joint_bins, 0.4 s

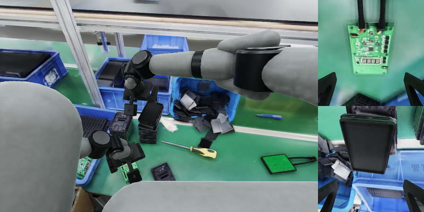R joints -68 -9 -77 -59 -41 -8 -80, 541 116 238, 27 -26 -93, 29 94 -18, 89. L joints -23 66 -64 -119 -64 -5 -59, 350 190 65, 11 6 -99, -47 88 0, 89. Torso joints 700. Base. Camera 62 60 694, 70 0 -71, 0 -100 0

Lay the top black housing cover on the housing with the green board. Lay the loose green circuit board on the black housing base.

130 139 121 113 128 141 138 255 129 127 128 129 127 129 128 254 128 128 128 128
